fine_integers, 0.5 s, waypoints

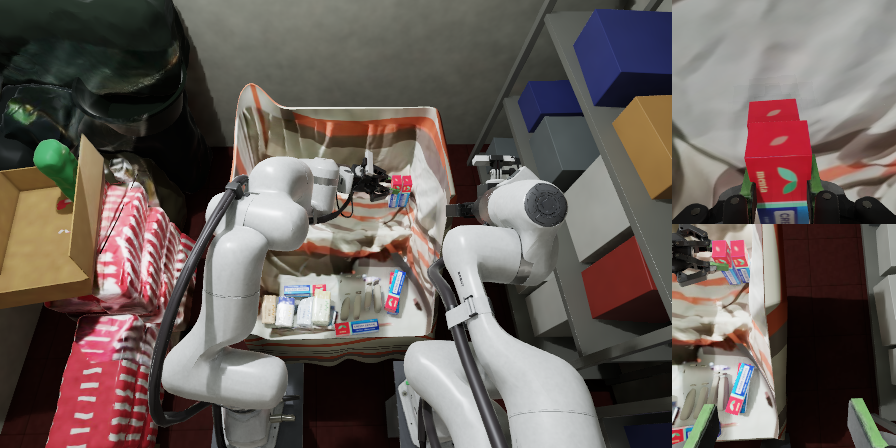R 349 -313 407, 48 -2 -87, -1 -100 2, 91. L 621 -196 111, -1 -96 -26, -100 1 0, 35. Camera -135 39 1240, 48 -3 -88, -3 -100 1
34897,-31266,40707,30188,9,7809,9055,62068,-19638,11107,13915,-14110,10659,3542

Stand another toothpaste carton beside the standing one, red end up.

34896,-31267,40710,30188,9,7808,9059,62475,-19430,10538,13875,-14065,10724,0
